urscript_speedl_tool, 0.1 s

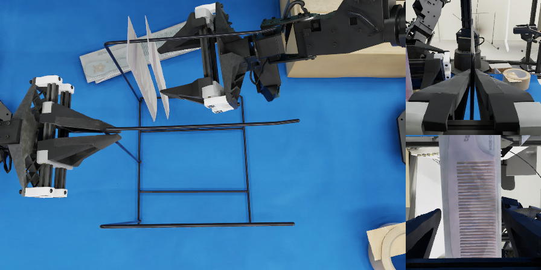R -52 486 218, -93 35 -9, 10 0 -100, 61. L -115 420 102, 98 -17 3, 3 0 -100, 2. Camera 680, 0 97 23, 100 0 0

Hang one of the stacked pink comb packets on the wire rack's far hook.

speedl(in_tool([-0.002, 0.005, -0.002, 0.00, 0.00, 0.00]), a=5) # right
rq_move(75) # right
speedl(in_tool([0.000, 0.000, 0.000, 0.00, 0.00, 0.00]), a=5) # left
rq_move(255) # left
